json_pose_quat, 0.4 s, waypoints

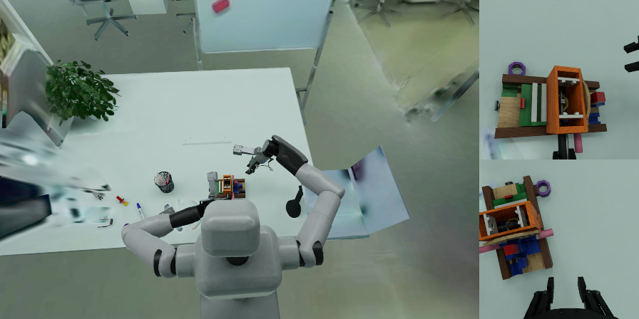R 510 -86 114, 11 37 -92, 96 -29 0, 33. L 365 36 61, 47 -28 -83, -3 -95 30, 14. Camera -170 4 1345, 51 -3 -86, -6 -100 0
{"right": {"position": [0.510, -0.086, 0.114], "rotation": [0.116, -0.786, -0.586, -0.158], "gripper": 0.033}, "left": {"position": [0.365, 0.036, 0.061], "rotation": [0.151, 0.958, 0.021, 0.244], "gripper": 0.014}}

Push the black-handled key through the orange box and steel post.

{"right": {"position": [0.510, -0.087, 0.114], "rotation": [0.116, -0.786, -0.587, -0.157], "gripper": 0.034}, "left": {"position": [0.366, 0.032, 0.061], "rotation": [0.008, 0.968, -0.016, 0.251], "gripper": 0.000}}
